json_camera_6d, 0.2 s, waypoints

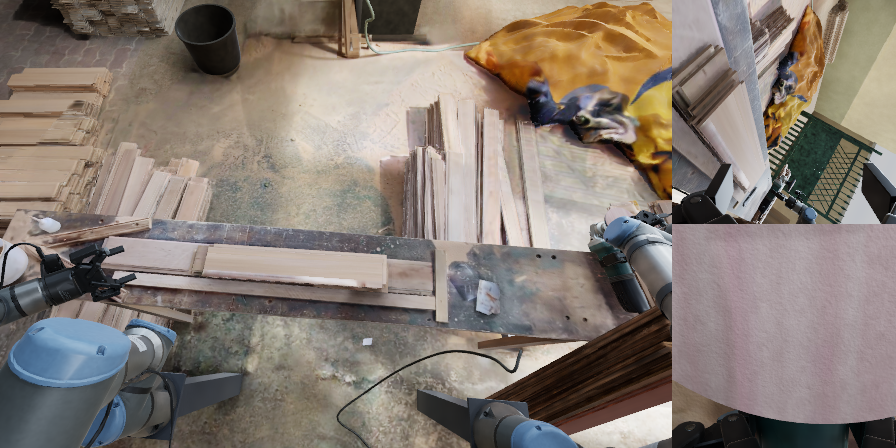R 864 120 1007, 0 40 92, 99 -15 6, 59. L -526 98 825, 78 -33 53, 3 -83 -56, 87. Camera 1013, 0 -38 -92
{"right": {"position": [0.864, 0.120, 1.007], "rotation": [-0.161, -0.907, 0.390, 0.987, -0.147, 0.065], "gripper": 0.059}, "left": {"position": [-0.526, 0.098, 0.825], "rotation": [-0.630, -0.455, 0.629, 0.033, -0.825, -0.564], "gripper": 0.087}}

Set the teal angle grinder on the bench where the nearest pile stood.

{"right": {"position": [0.865, 0.127, 1.007], "rotation": [-0.161, -0.907, 0.389, 0.987, -0.149, 0.062], "gripper": 0.019}, "left": {"position": [-0.526, 0.098, 0.825], "rotation": [-0.630, -0.454, 0.630, 0.031, -0.825, -0.564], "gripper": 0.088}}
